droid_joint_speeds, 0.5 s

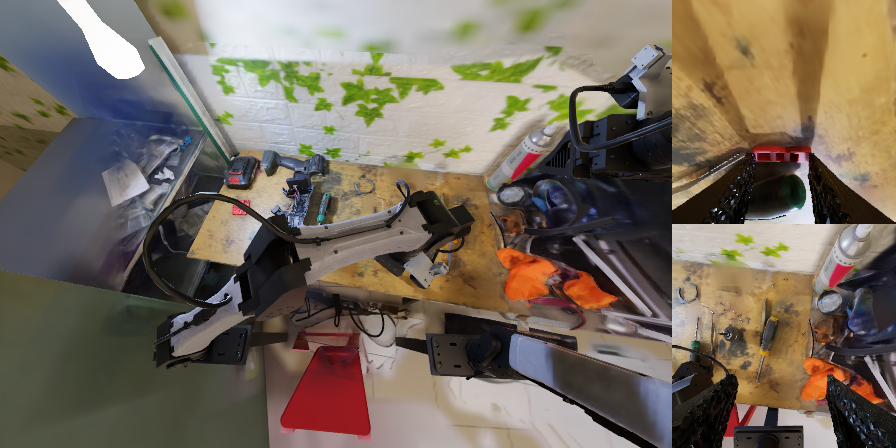R joints -14 78 97 -84 -5 -11, 275 -359 296, 44 0 -90, -3 -100 -1, 71. L joints -67 148 135 -79 -7 59, 211 -128 19, 9 9 -99, -80 60 -2, 42. Camera 34 -15 561, 45 5 -89, 4 -100 -3

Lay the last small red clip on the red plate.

[0.00, 0.00, 0.00, 0.00, 0.00, 0.00, 0.26, 0.00, -0.01, -0.03, 0.02, 0.00, 0.00, 1.00]
